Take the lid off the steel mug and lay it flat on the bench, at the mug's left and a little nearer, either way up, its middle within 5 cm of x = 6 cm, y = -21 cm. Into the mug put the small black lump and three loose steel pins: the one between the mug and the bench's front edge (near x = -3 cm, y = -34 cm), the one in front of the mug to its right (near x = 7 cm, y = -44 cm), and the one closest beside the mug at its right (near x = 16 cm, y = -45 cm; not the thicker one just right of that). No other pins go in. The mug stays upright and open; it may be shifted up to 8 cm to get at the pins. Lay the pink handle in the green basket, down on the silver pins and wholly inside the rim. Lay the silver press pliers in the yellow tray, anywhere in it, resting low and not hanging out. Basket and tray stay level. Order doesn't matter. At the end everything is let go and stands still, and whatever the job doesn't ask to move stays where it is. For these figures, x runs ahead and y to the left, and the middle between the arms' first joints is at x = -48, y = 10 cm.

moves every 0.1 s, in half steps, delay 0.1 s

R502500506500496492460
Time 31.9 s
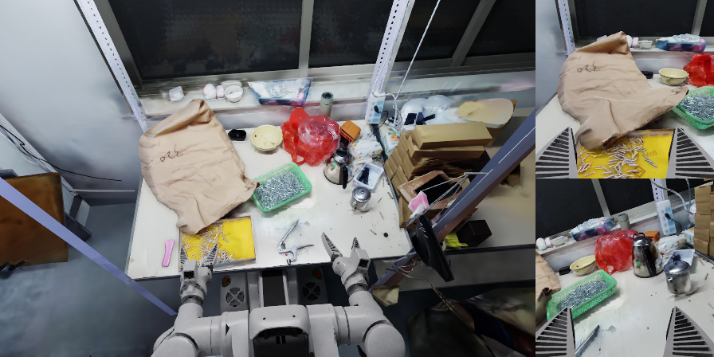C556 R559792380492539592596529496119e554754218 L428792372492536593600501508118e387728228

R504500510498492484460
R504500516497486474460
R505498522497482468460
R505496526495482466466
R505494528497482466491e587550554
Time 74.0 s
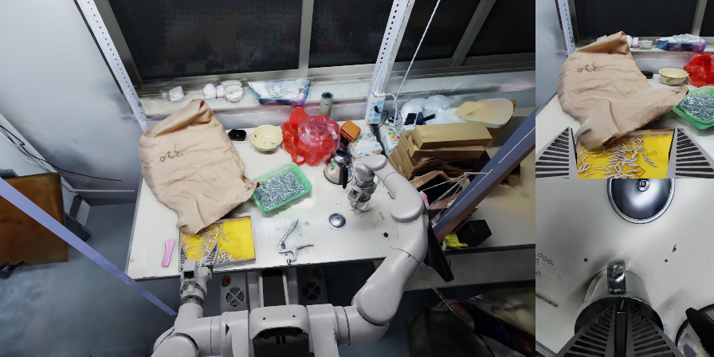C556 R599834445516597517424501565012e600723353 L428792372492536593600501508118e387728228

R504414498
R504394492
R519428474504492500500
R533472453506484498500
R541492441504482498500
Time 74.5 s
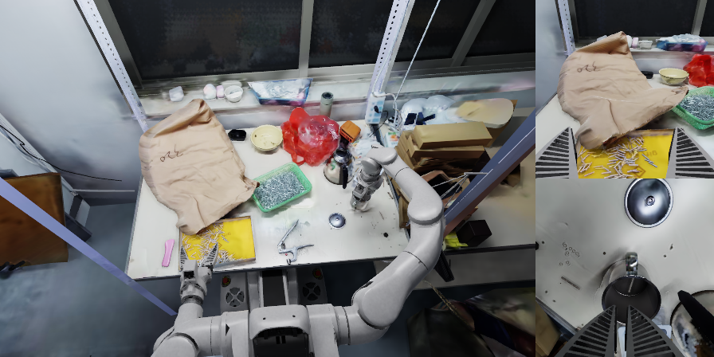C556 R603819438517597519420503560012e608715347 L428792372492536593600501508118e387728228

R523490467504490502500
R525512477504492502500e527514463
R535536475504488500500
R541552461500488500500
R525532473500494500500
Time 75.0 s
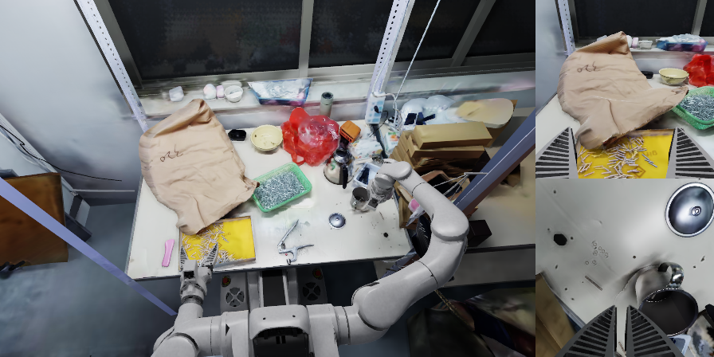C556 R611822432515596524414501551012e617716336 L428792372492536593600501508118e387728228

R522532485500494500500
R526540491502494500500
R530544485500496500500
R526534489500496500500
R516520494
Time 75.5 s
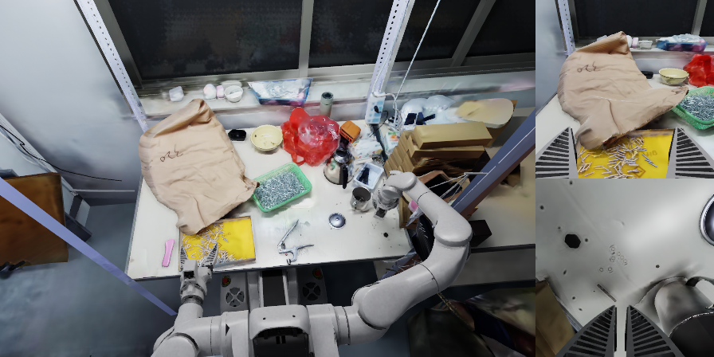C556 R617831429514596525411500546012e619719332 L428792372492536593600501508118e387728228

R512518494
R514518498500498498500
R516516498
R510514498
R508512500500498500500
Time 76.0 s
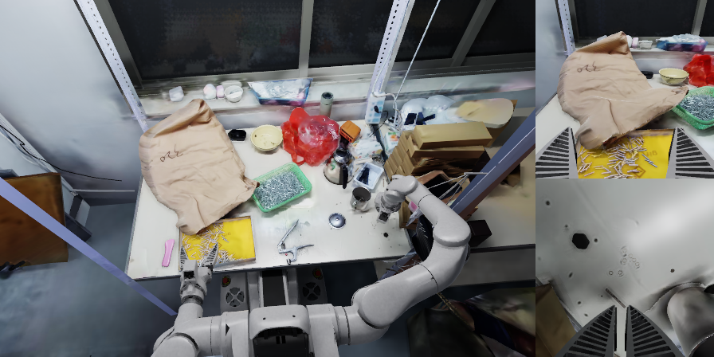C556 R620836427514596525411501545012e619721332 L428792372492536593600501508118e387728228

R506508502
R506506500
R506508500
R506510498
R504508498
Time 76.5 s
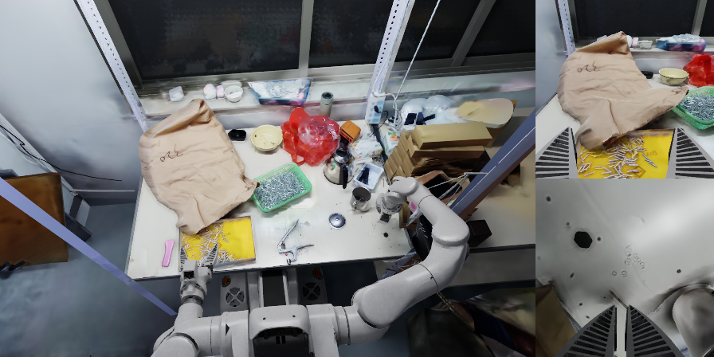C556 R622838427514596526410501545012e619721332 L428792372492536593600501508118e387728228

R504504500
hold
hold
hold
hold
R502506504500498500524
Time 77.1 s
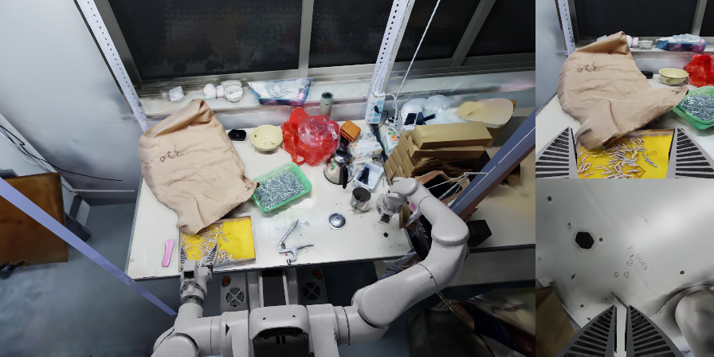C556 R623839427514596526410501545012e619722332 L428792372492536593600501508118e387728228

R502512504500498500524
R502512502500500500513
R502508502
R504508504
R502510506
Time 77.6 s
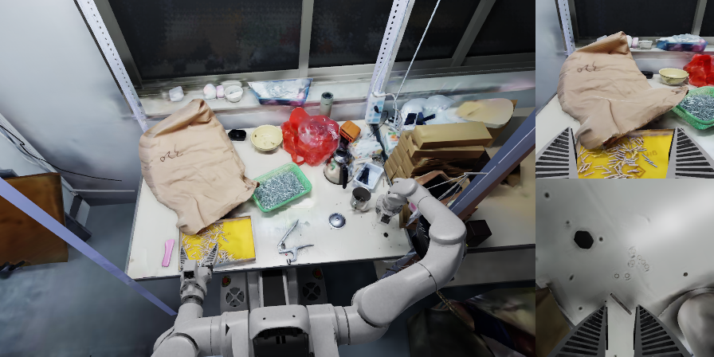C556 R623841428513596526410501544034e618723333 L428792372492536593600501508118e387728228

R502508504
R502504504
R502504504
R502504504
R502500502
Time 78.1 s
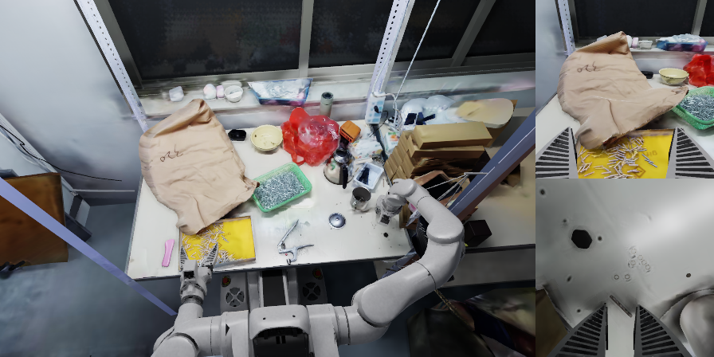C556 R623843428513596526410501544034e618723334 L428792372492536593600501508118e387728228

hold
hold
R500502502
R500506502
R500508500
R500506500
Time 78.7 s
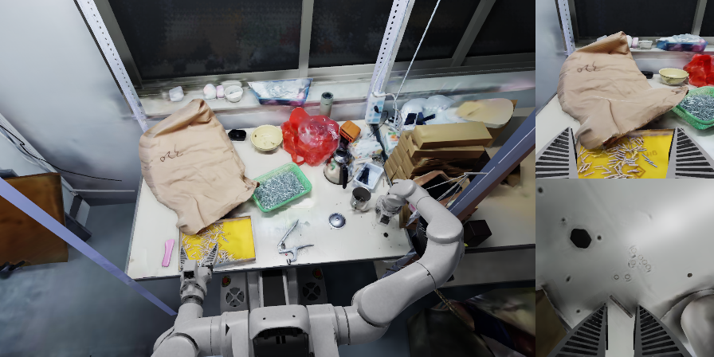C556 R623843428513596526410501544034e617723334 L428792372492536593600501508118e387728228

hold
R500502502
hold
hold
hold
hold
R500502500
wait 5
R500502500500500500466
R500502500500500500466
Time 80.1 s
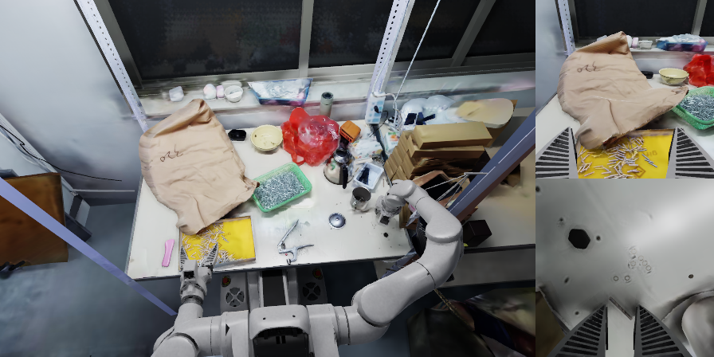C556 R623844428513596526410501544025e617724334 L428792372492536593600501508118e387728228

R500502500500500500485
hold
hold
hold
R500500498500498500508
R500498498
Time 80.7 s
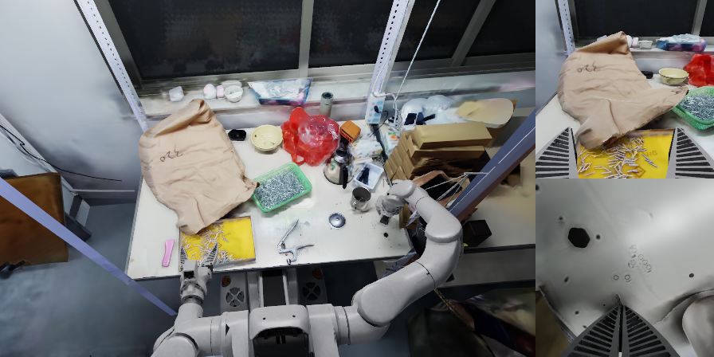C556 R623844429514596526410501544000e617724334 L428792372492536593600501508118e387728228

R490498494
R480500492
R478500491
R476500491
R484500492
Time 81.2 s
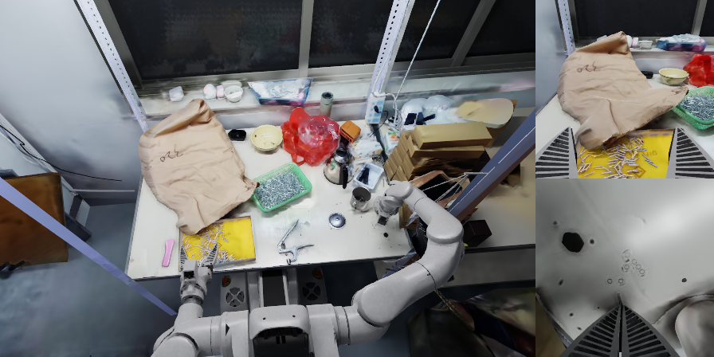C556 R620844428514595527410501543000e618724333 L428792372492536593600501508118e387728228

R486500494
R486500492
R486500492
R488500494
R488500494
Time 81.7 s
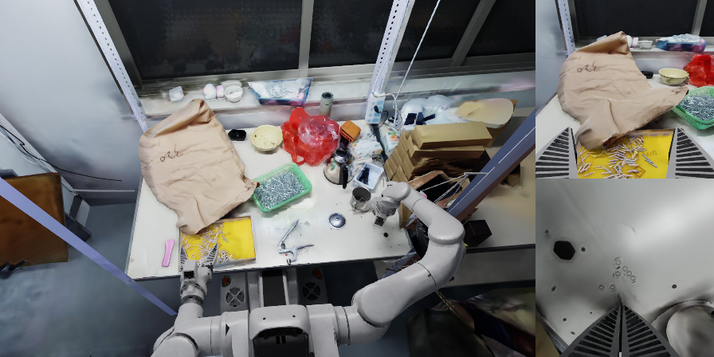C556 R618844427514595527410501543000e618723333 L428792372492536593600501508118e387728228

R486500492
R490502492
R494502494
R496500494
R496500496
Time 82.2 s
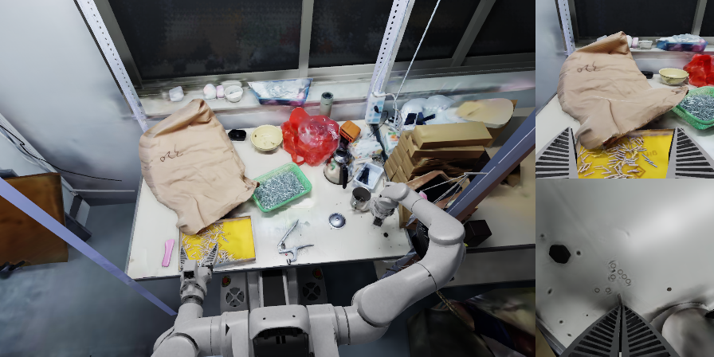C556 R616844427514595527410501543000e618723332 L428792372492536593600501508118e387728228

R496502496
R498502496
hold
R498500496
R498500496
R498500496498502500514
R498500496498502500514
R500500498500500500509
hold
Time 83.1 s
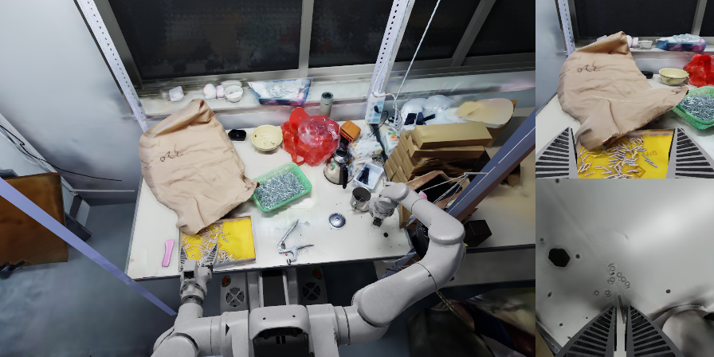C556 R615844426514596526410501544012e618723333 L428792372492536593600501508118e387728228

hold
hold
R500488502498498500500
R500476504498496500500
R500476504492486502500
R498484504488478504500
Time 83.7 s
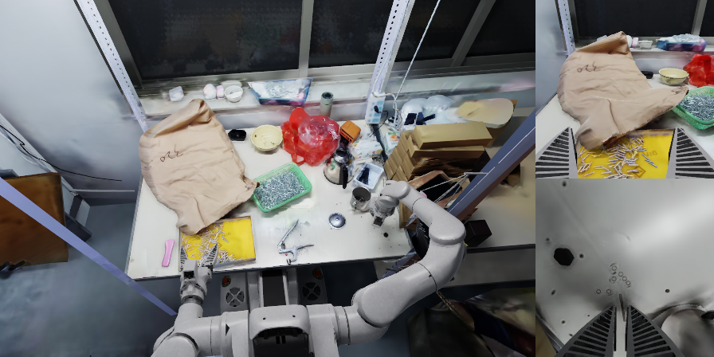C556 R616842426512596524409501541013e617722334 L428792372492536593600501508118e387728228

R496486506486474504500
R496488506484472504500
R496492504484474504500
R494494502486478502500
R492496500490486502500
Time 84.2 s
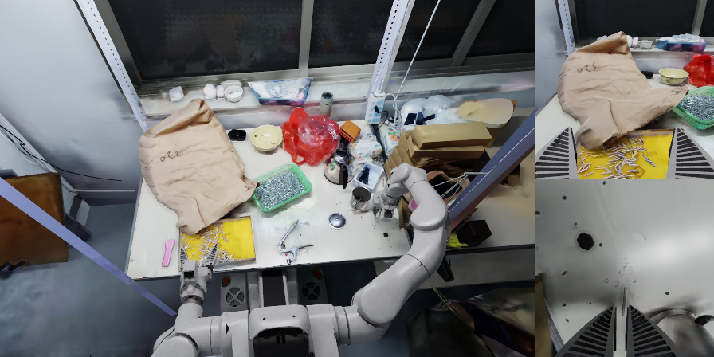C556 R616839427504599514402501520013e610722345 L428792372492536593600501508118e387728228

R492498500494490502500
R498502498496494500500
R500502498
R500502496
R500504496
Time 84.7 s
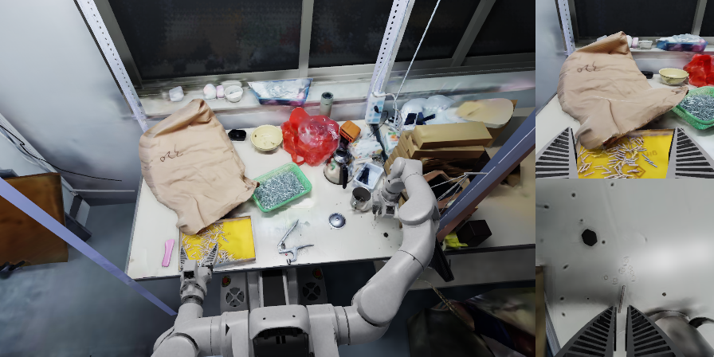C556 R615838427503599511401501514013e605723350 L428792372492536593600501508118e387728228

R500504496
hold
hold
hold
R500506498500508500505
R500512496500514500505
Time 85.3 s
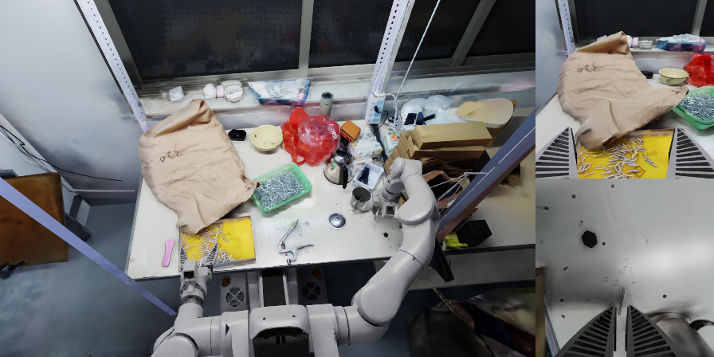C556 R615839426503599510401502514014e605723350 L428792372492536593600501508118e387728228

R498514498502516502500
R500512500502516502500
R500508500500514500500
R498508502502508500500
R498508506502506500500
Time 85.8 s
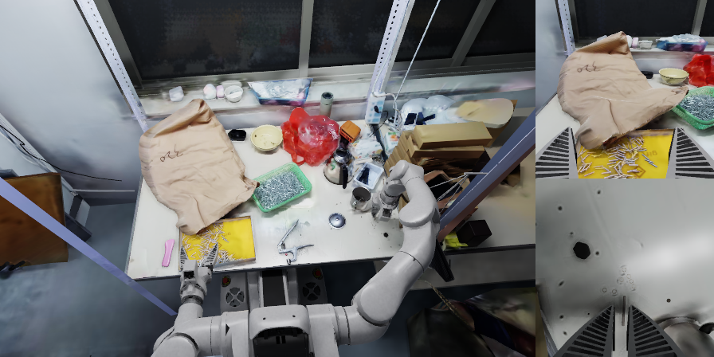C556 R616842425504600509403502526016e605725349 L428792372492536593600501508118e387728228

R496508504
R498506506
R496502508
R494498508
R494498508
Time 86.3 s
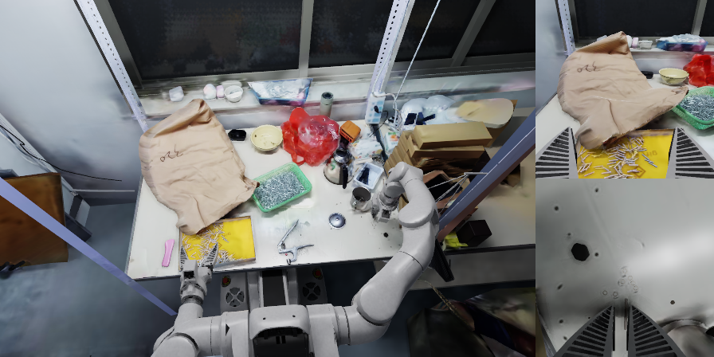C556 R616844424505599509404502528016e605726348 L428792372492536593600501508118e387728228

R494498508
R494498508
R496498506
R496498502
hold
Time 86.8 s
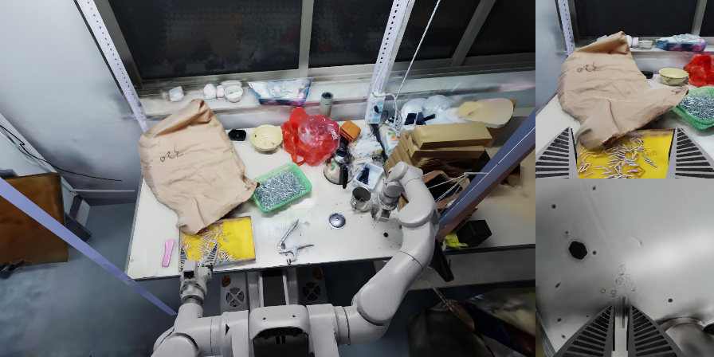C556 R615844425505599509404502528016e605726349 L428792372492536593600501508118e387728228

hold
hold
hold
hold
hold
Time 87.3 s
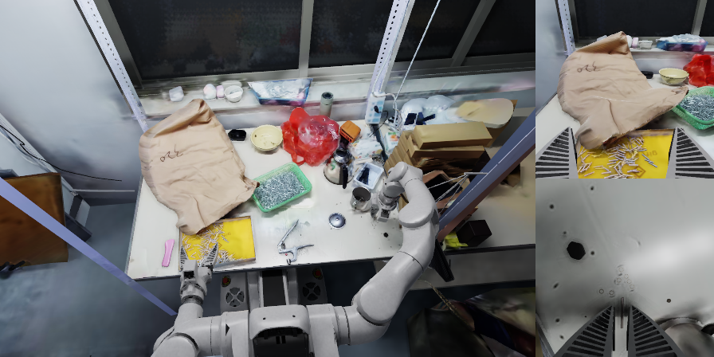C556 R615844425504599509404502528016e605726348 L428792372492536593600501508118e387728228

hold
R500504500
R500508500
R500508500
R500508500
R500506500
R500506498
R500504498
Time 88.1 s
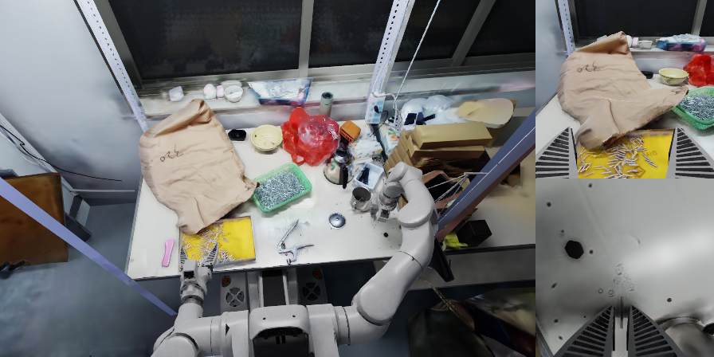C556 R615844426504599510404501529016e605727349 L428792372492536593600501508118e387728228

hold
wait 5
R500502500500498500484
R500504500500498500484
hold
hold
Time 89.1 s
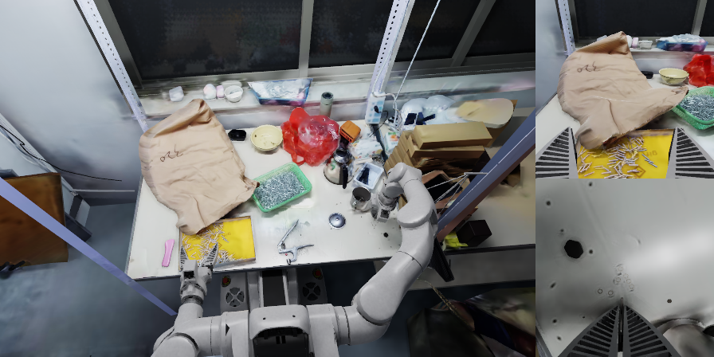C556 R615845426504599510404501528002e605726349 L428792372492536593600501508118e387728228

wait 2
R500486498500500500509
R500470498
R486448500
R474434501504500500500
R466414509508500500500
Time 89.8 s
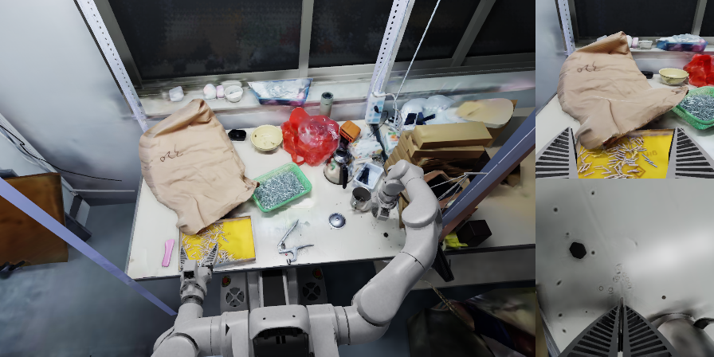C556 R613837425505599510404503527002e608722347 L428792372492536593600501508118e387728228

R462398517512502500500
R461406543514500500500
R462422565516500498500
R467454563512500498500
R471480551506500500500e477508527
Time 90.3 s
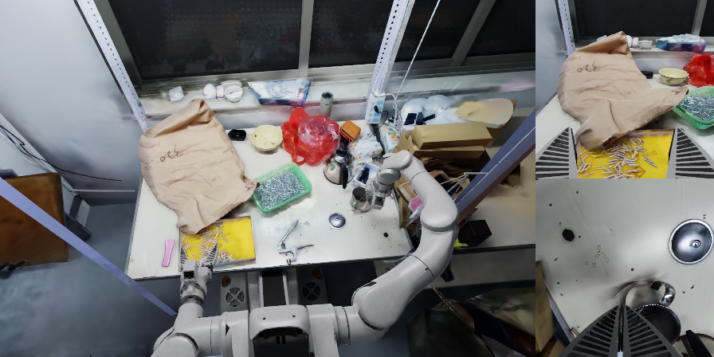C556 R605819433507598519404502528002e611714343 L428792372492536593600501508118e387728228

R479494541e475514527
R488510518500500498500
R490504508
R490500512
R490500514
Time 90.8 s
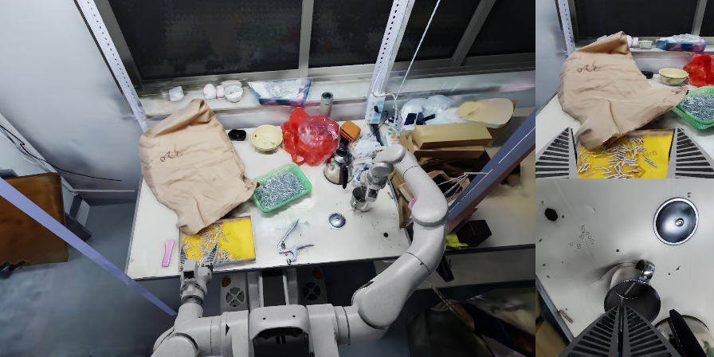C556 R601817442508597522404502529002e607715349 L428792372492536593600501508118e387728228

R488502514
R488502510
R490502506
R490500506
R490500508
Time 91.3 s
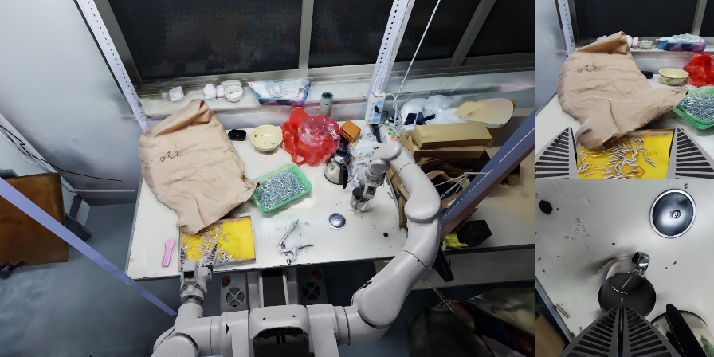C556 R600817445509597522404502529002e604716351 L428792372492536593600501508118e387728228

R490500508
R492502504
R494502500
R494502498
R494500498
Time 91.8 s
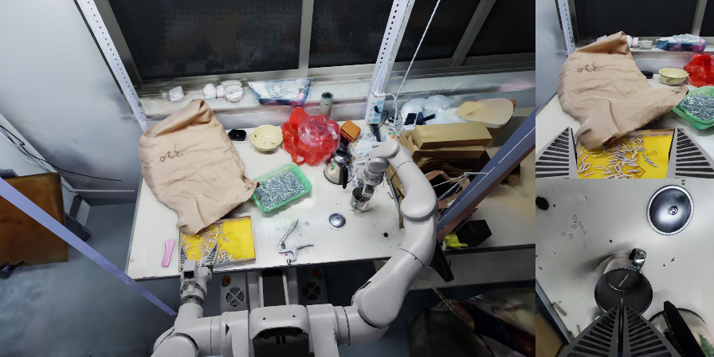C556 R599817446508597522404502529002e602717353 L428792372492536593600501508118e387728228

R494500498
R496500498
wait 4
R498520500
R498540500
R504552502
R508548502
R508542500
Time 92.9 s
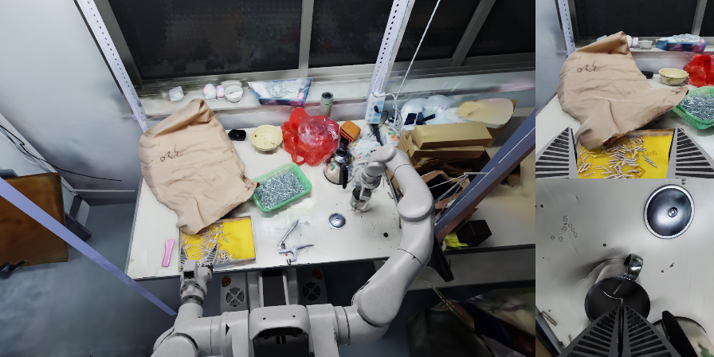C556 R597824446507597522404500528002e601719353 L428792372492536593600501508118e387728228

R508526500
R508522500
R510522502
R510522500
R510518500
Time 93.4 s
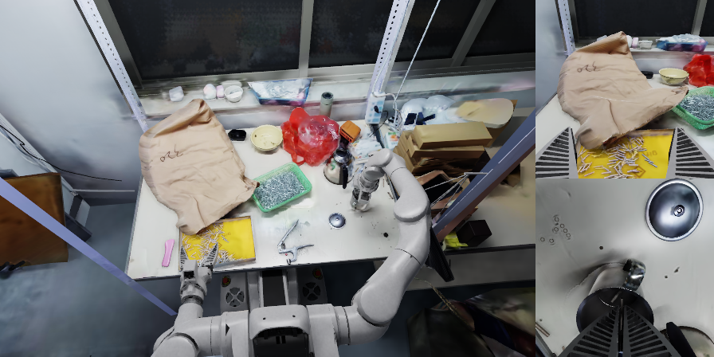C556 R597830446507597522404500528002e600722354 L428792372492536593600501508118e387728228

R510514500
R510514502
R510514502
R510510500
R512510500
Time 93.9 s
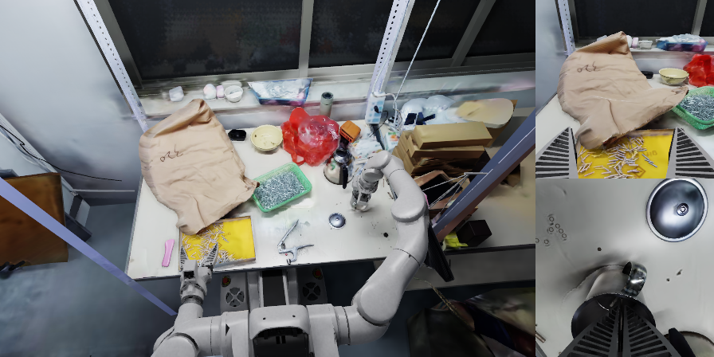C556 R597833446507597522404500528002e599724354 L428792372492536593600501508118e387728228

R512512500
R510510500
R510504500
R510502500
R510502500
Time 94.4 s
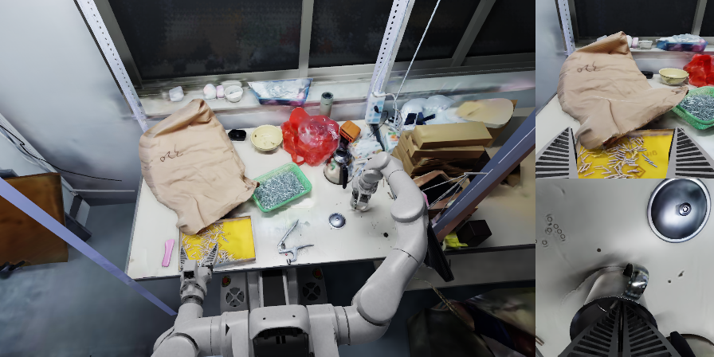C556 R597835446507597522404500528002e599724354 L428792372492536593600501508118e387728228

R510502502
R508502500
R506502500
hold
hold
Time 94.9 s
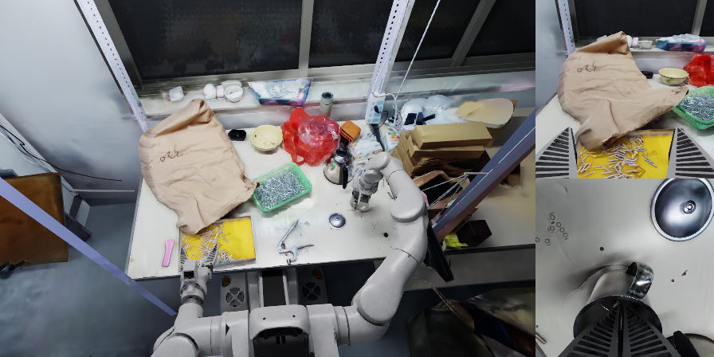C556 R598835446508597522404501528002e599724354 L428792372492536593600501508118e387728228

hold
hold
hold
R498500500502498500514
R500500500502498500509
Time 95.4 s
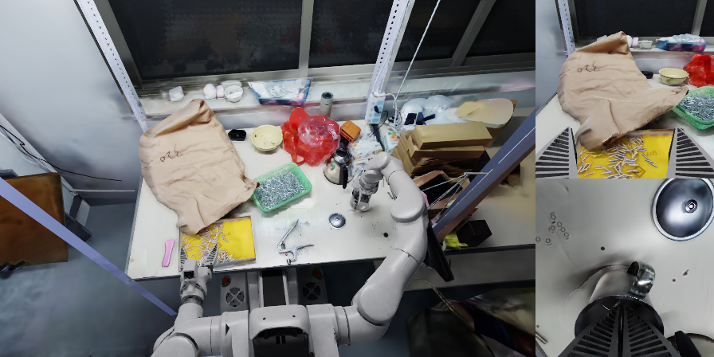C556 R598835446508597522404501528005e599725354 L428792372492536593600501508118e387728228

hold
R500496502
hold
hold
R500476500
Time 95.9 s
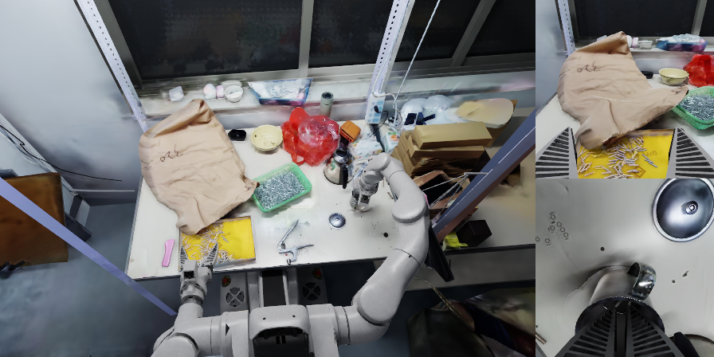C556 R598835446507597523404501528011e600724353 L428792372492536593600501508118e387728228

R500454500
R498424498
R498404496
R506426484500514502500
R511460470500528502500
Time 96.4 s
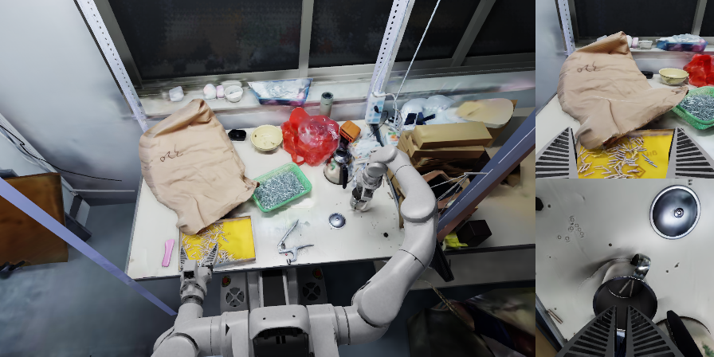C556 R599821445509597522404502529011e604718351 L428792372492536593600501508118e387728228

R519486460500534502500
R525496453500536502500
R525504449500538502500
R525508449498538504500e535514453
R525516449498536504500e531518457
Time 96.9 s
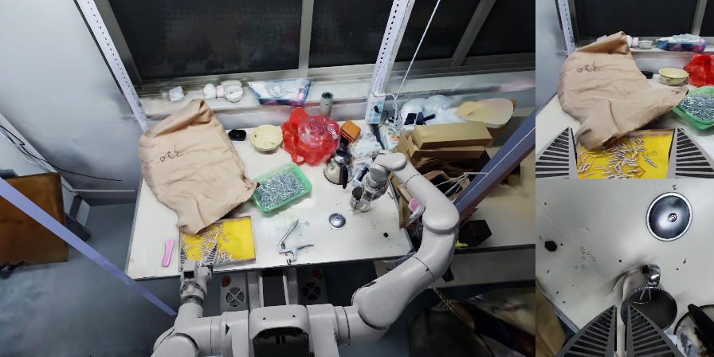C556 R604818434514597518418501557011e613716341 L428792372492536593600501508118e387728228

R527528445498536502500
R527536441498536502500
R527540441498536502500
R529542439498536502500
R529544439498536502500
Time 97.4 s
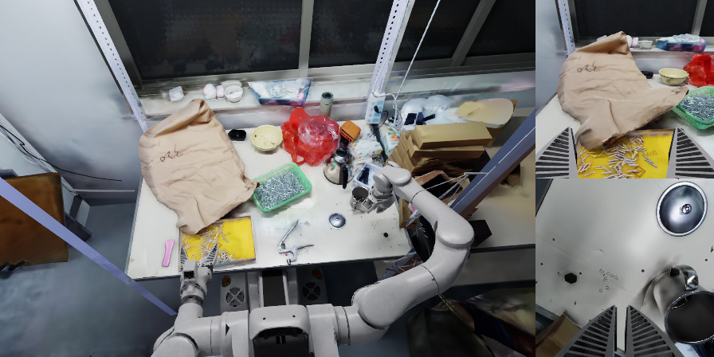C556 R612825420518598513442500582011e619719331 L428792372492536593600501508118e387728228

R519530458498524502500
R517528460496522502500e506494486
R517532458496526502500e506492486
R512512482502520502500
R508512484502516502500
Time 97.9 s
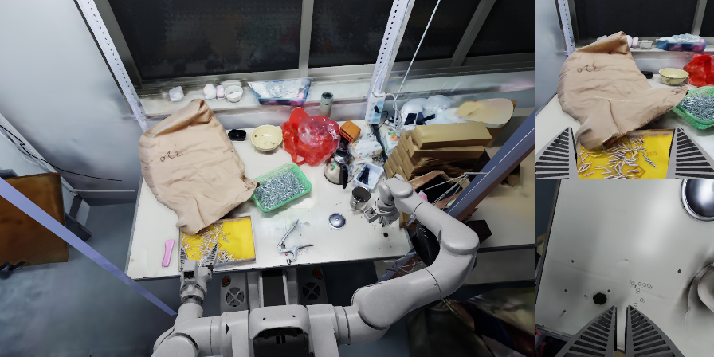C556 R618833410519598506460502592011e622721326 L428792372492536593600501508118e387728228

R509518476500516502500
R507518478500514500500
R506518480498510500500e502488498
R502514482498508502500e500484502
R502496504504506502500
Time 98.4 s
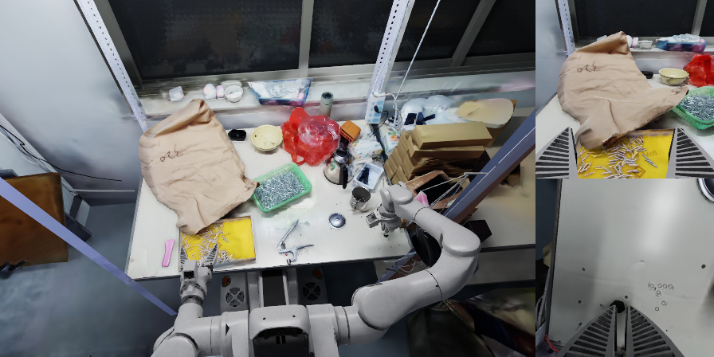C556 R621838404519598503472502596011e623721324 L428792372492536593600501508118e387728228

R500498504504506502500
R500506492500506500500
R498506494e498486506
R498508492498504502500e498484506
R500496506
